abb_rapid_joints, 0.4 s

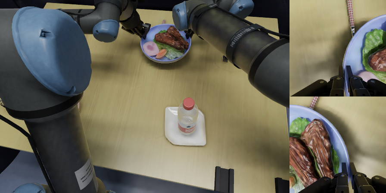R joints -59 -135 -68 -60 103 4, 720 6 75, 0 25 -97, 44 -87 -22, 7. L joints -84 -120 -97 -39 74 13, 697 199 73, 25 -25 -94, -19 -96 21, 7. Camera 74 1 760, 43 17 -89, 20 -98 -9
T_ROB_R: MoveAbsJ [-59.5,-134.9,-68.0,-59.8,102.7,4.3], vmax, fine, tool0;
T_ROB_R: g_MoveTo 6.8;
T_ROB_L: MoveAbsJ [-83.7,-120.2,-97.4,-39.3,73.8,12.9], vmax, fine, tool0;
T_ROB_L: g_MoveTo 6.5;

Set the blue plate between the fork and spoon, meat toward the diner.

T_ROB_R: MoveAbsJ [-61.6,-137.8,-62.4,-64.3,103.6,-3.0], vmax, fine, tool0;
T_ROB_R: g_MoveTo 0.0;
T_ROB_L: MoveAbsJ [-85.9,-120.9,-96.7,-37.5,76.0,5.7], vmax, fine, tool0;
T_ROB_L: g_MoveTo 0.4;
